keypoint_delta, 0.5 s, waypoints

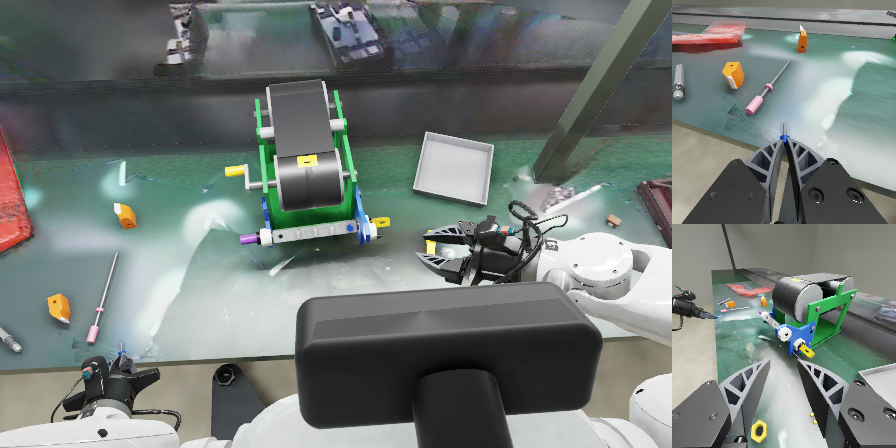R 159 704 359, -81 44 40, 44 0 90, 35. L -389 860 214, -27 65 71, 94 0 35, 11. Camera 872, 0 87 50, 100 0 0

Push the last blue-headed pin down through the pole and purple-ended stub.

R500500500498500496502500504 L500460500490500495511501503
